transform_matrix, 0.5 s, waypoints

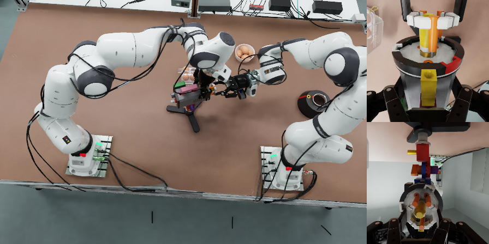R 296 -124 216, -37 93 2, -93 -37 2, 56. L 266 -36 234, -12 24 -96, -92 -38 2, 75. Camera -302 10 1276, 36 1 -93, 6 -100 1
right matrix: -0.021 -0.929 -0.368 0.296 0.010 -0.369 0.930 -0.124 -1.000 0.015 0.017 0.216; gripper: 0.056
left matrix: 0.362 -0.924 -0.124 0.266 -0.891 -0.382 0.244 -0.036 -0.273 0.022 -0.962 0.234; gripper: 0.075

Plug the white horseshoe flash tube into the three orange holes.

right matrix: -0.024 -0.930 -0.367 0.297 0.013 -0.367 0.930 -0.120 -1.000 0.018 0.021 0.216; gripper: 0.016
left matrix: 0.366 -0.924 -0.113 0.273 -0.890 -0.383 0.248 -0.042 -0.272 0.009 -0.962 0.213; gripper: 0.034
